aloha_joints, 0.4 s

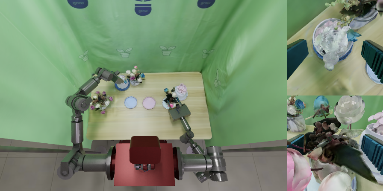R joints 88 -80 57 97 -45 -18 -126, 446 -232 108, 93 32 -19, 33 -94 1, 74. L joints -31 93 -127 54 27 51 8, 615 204 156, 31 -26 -91, -62 -78 1, 74. Camera 38 14 1246, 37 -1 -93, 0 -100 1
[-0.544, 1.623, -2.216, 0.940, 0.467, 0.890, 0.144, 1.00, 1.530, -1.388, 1.001, 1.697, -0.787, -0.315, -2.206, 1.00]

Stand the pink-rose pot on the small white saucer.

[-0.544, 1.623, -2.216, 0.940, 0.467, 0.890, 0.144, 1.00, 1.362, -1.296, 0.988, 1.929, -0.792, -0.386, -2.219, 1.00]
